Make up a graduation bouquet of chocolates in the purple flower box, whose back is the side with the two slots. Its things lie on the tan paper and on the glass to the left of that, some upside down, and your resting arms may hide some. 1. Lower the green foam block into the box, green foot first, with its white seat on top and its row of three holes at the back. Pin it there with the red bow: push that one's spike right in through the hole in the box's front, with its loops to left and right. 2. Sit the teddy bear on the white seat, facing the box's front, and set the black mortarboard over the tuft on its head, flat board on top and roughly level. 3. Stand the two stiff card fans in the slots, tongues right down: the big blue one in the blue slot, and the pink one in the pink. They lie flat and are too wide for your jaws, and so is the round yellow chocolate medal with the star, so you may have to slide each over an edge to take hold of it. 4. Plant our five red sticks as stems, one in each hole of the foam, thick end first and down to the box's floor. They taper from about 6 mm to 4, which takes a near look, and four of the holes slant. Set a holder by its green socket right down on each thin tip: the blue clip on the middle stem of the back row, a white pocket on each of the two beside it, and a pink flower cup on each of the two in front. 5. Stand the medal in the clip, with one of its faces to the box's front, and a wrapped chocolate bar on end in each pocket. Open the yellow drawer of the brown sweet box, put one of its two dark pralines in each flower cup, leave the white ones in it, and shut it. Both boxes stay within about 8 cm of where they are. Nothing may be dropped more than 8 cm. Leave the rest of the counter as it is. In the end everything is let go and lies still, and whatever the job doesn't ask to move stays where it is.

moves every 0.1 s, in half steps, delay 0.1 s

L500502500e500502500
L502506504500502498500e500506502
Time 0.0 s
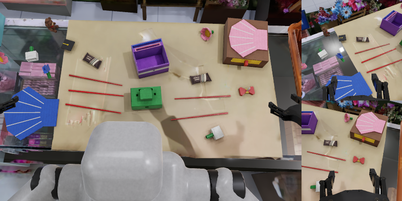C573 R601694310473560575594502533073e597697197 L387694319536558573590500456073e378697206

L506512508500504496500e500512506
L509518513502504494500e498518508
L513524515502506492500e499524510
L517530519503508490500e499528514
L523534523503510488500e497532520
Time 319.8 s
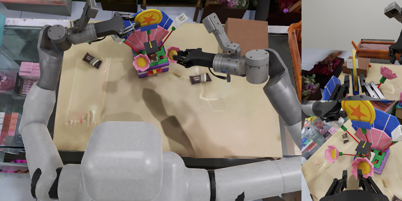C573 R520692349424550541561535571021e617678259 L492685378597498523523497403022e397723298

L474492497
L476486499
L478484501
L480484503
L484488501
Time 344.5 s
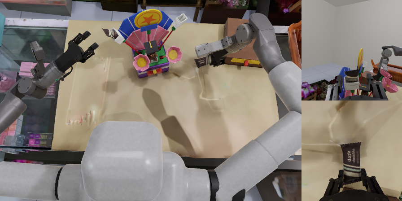C573 R562746375472595517472475593036e601663289 L454685362579471554552484416052e362683259

R528474580543492488490e511504487
R525462585549490489490e511504487
R521450589553488487490e513504485
R513434585555484485490e513506483
R504416582557478487490e513506483
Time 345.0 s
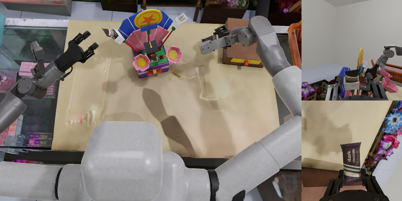C573 R569735397480580556457442569036e604664285 L454685362579471554552484416052e362683259

R492406572559476487490e513506481
R483398561559472487490e513506481
R470390544559468485490e513506481
R460388528557466485490e513506479
R447390509555464487490e513506479
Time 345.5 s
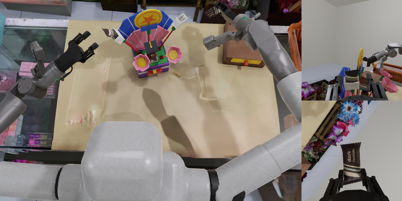C573 R563708412469545584435425516035e608665280 L454685362579471554552484416052e362683259

R442396491551462487490e513506479
R439408475547460484490e511506481
R438418463543460484490e511506481
R438432453537460486490e509506482
R443446447531464486490e509506484
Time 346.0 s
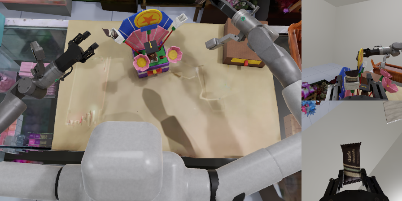C573 R547686405442516580430440462035e610667276 L454685362579471554552484416052e362683259

R449460445527466485490e509504484
R455470446525470487490e507504486
R465480450519474489490e507504488
R472486458515480491490e505504490
R482490471510486493490e502502494
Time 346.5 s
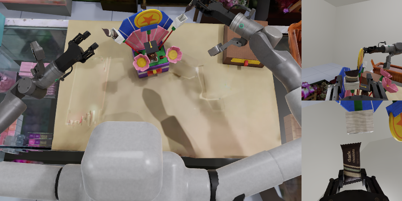C573 R536679392425510565437458434035e612668272 L454685362579471554552484416052e362683259

R491494481506492496490e502502496
R496496494e500500498
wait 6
R500500500
R498502498
R498504498
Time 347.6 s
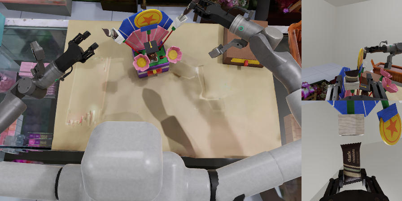C573 R535679389423509563439461431035e612668272 L454685362579471554552484416052e362683259

R498508498
R500508500
R500510500
R500510500
R500510498496500500490
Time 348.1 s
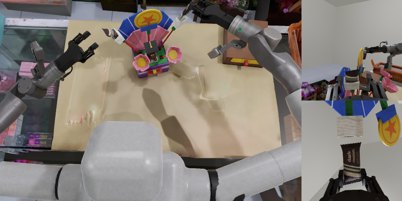C573 R534679389422509563439461431035e612668272 L454685362579471554552484416052e362683259

R500512498
R500510500
R500510500
R498510500
R498510500
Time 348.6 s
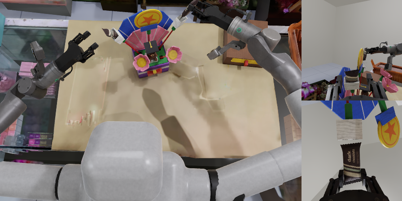C573 R534680389422510562440460431035e612668272 L454685362579471554552484416052e362683259

R498510500
R498512500
R498512500
R500510500
R500510500
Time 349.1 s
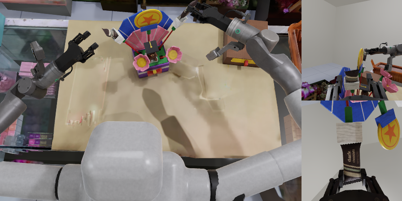C573 R533682388422510562440460431035e612668272 L454685362579471554552484416052e362683259

R498510500
R498512500
R498512500
R498512500
R498510500
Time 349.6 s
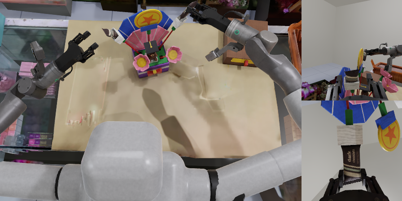C573 R533683388422510562440460431035e612669272 L454685362579471554552484416052e362683259

R498510500
R496512500
R496512500
R498512498
R498512498
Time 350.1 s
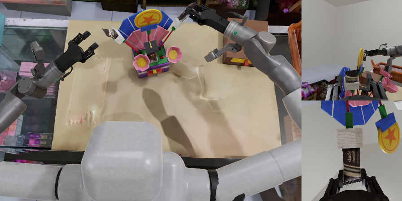C573 R532684388422510562440460431036e612669272 L454685362579471554552484416052e362683259

R498512500
R500510500
R502508500
R502506500
R502506500
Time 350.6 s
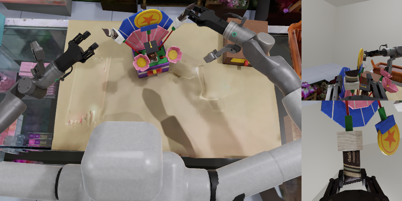C573 R532685388422510562439460431036e612669272 L454685362579471554552484416052e362683259

R502504500
R502504502
R502506502
R502506500
R502504500
R502504500
R502504500
R502504500
R502504502
R502504500
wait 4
R496512500
R490520499
R488520497
R490516497
R494508498500500500518
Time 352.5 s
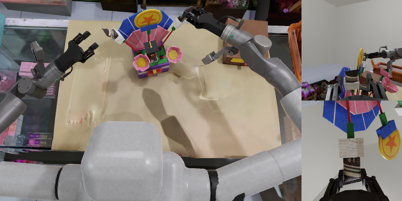C573 R530688388423510563439460431036e612670272 L454685362579471554552484416052e362683259

R498504500500500500518
R498502500500500500514
hold
R510500493
R519498485
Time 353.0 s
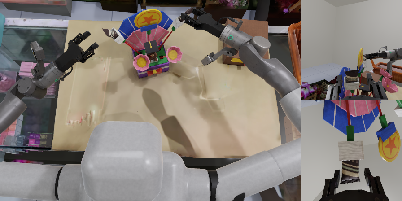C573 R530689387423510563439460431052e613670272 L454685362579471554552484416052e362683259

R525492489502502500500
R524484495502504500500
R526482497502506500500
R528482498502506500500
R516488499
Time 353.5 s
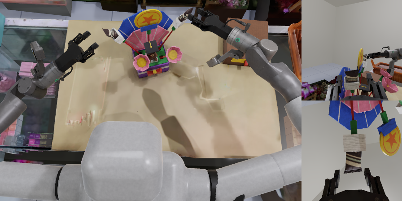C573 R537687385425510566437460434052e614671267 L454685362579471554552484416052e362683259

R531468522504514500478
R552448541504528500478
R563434549506532502485
R562434547508530502500
R538458530506518500500
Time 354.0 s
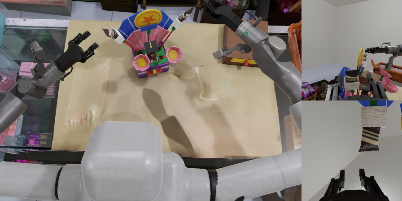C573 R549677395441508580424462448030e615670265 L454685362579471554552484416052e362683259

R510478509
R500494502
R500494502
R500496500
R500496500
R500496500
R500496500
R500496500
R500496500
R500496500
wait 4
R502504502498502500500e500502500
R506522502492504500500e500506500
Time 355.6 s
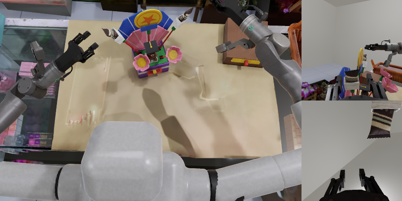C573 R551674396443507582423463449030e615670265 L454685362579471554552484416052e362683259

R514550503482508499500e502514498
R522574501472514499500e504522496
R530592496466516496500e504528494
R537608486462518494500e505532490
R549622475458520490500e505532486
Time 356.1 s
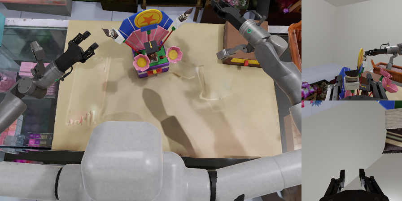C573 R558692396454529584416455469030e616675264 L454685362579471554552484416052e362683259

R556626459457518484500e505532482
R565626445455518480500e505530480
R572620434455518478500e505528478
R578610424457516474500e505524474
R584594418462514470500e503520474
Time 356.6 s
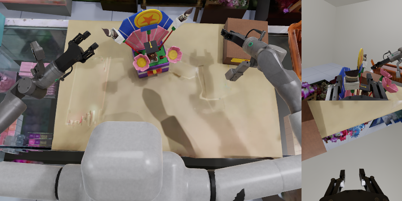C573 R576722382477566571405467500030e617681259 L454685362579471554552484416052e362683259

R584578418466512468500e503514474
R578562422470508468500e503510476
R572546430473506473500e503508480
R561532441479504477500e501504484
R546522456485502481500e501502488
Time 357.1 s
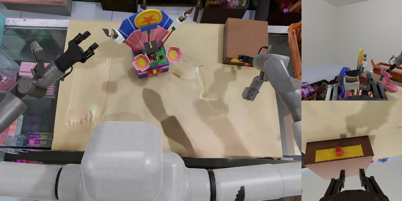C573 R596735364502585553401494512030e617684254 L454685362579471554552484416052e362683259

R525514473491502487500e500500494
R509508488494500496500e500500498
R500506494
hold
hold
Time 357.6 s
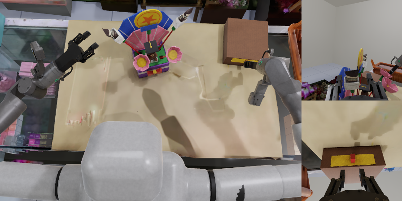C573 R599737361506587549401500512030e618684253 L454685362579471554552484416052e362683259

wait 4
R500510506
R499522510
R497530512
R497532512
R497528510
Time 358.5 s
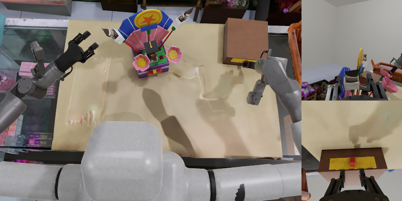C573 R599741363506586550401500512030e617686255 L454685362579471554552484416052e362683259

R499528510
R501528512
R501530512
R500522508
R500520508
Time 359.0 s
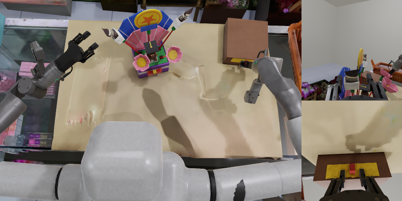C573 R599746366506587550401500512030e617688257 L454685362579471554552484416052e362683259

R501520510
R502520506500500500485
R502514504500500500485
R500508500500500500475
R500506500500500500483
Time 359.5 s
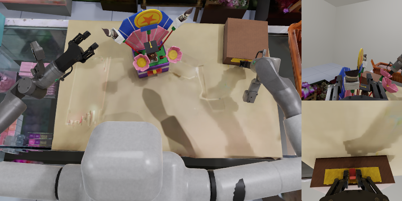C573 R599749368506586550401500512012e616690259 L454685362579471554552484416052e362683259

R500504498500500500489
R500504498498500500489
R500504498498500500489
R499504488
R497504478
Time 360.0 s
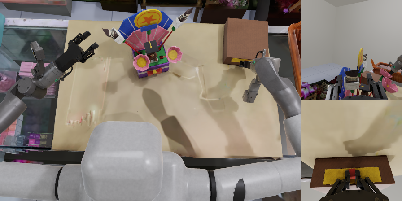C573 R599749367506586550401500512012e616689258 L454685362579471554552484416052e362683259

R498504470
R496504468
R496504468
R498504472
R498504472
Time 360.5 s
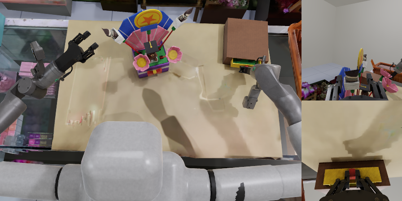C573 R598749360506586550401500512012e618685252 L454685362579471554552484416052e362683259

R496504470
R496504468
R498504472
R498504472
R496504468
